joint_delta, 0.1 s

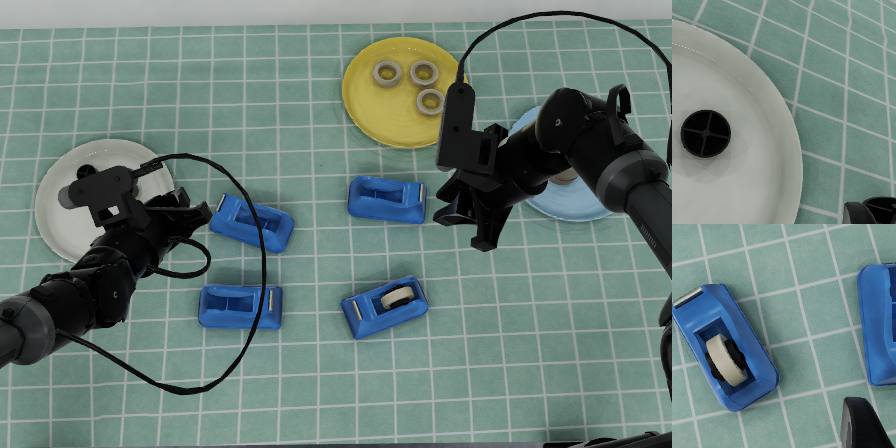R joints 10 94 -61 29 57 -85, 295 -158 132, 5 46 -88, 98 -21 -5, 23. L joints -26 83 -27 -33 -18 -8, 322 172 90, 75 -14 -65, 15 -92 37, 25. Camera -1 0 858, 35 -3 -93, -3 -100 3

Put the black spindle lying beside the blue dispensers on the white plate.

R527474519470514454499 L524504543485416525497
